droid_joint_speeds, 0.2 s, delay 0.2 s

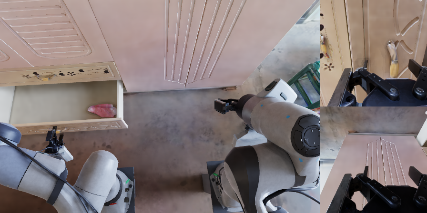R joints 6 -87 11 -164 7 108 8, 247 -202 805, 50 1 -86, -1 100 0, 88. L joints 66 63 7 -120 -111 104 90, 322 638 237, 93 -1 -36, -36 -2 -93, 88. Camera 31 47 1445, 31 -1 -95, -7 -100 -1

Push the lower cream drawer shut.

[0.00, 0.00, 0.00, 0.00, 0.00, 0.00, 0.00, 0.00, -0.13, 0.04, -0.16, 0.19, -0.17, 0.19, -0.05, 0.00]
